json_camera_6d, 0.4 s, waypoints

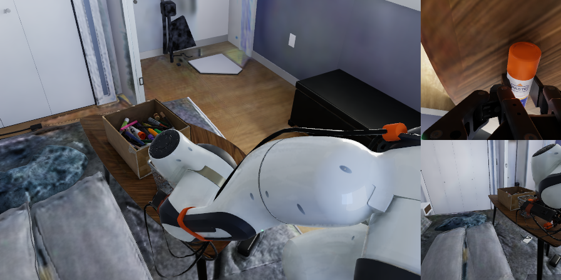R 7 186 927, 27 53 80, -72 -44 54, 26. Camera 739, 1 -78 -62
{"arm": {"position": [0.007, 0.186, 0.927], "rotation": [-0.636, 0.725, -0.264, -0.722, -0.438, 0.536], "gripper": 0.026}}

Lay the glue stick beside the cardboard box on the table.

{"arm": {"position": [0.006, 0.185, 0.929], "rotation": [-0.642, 0.723, -0.255, -0.712, -0.439, 0.548], "gripper": 0.000}}
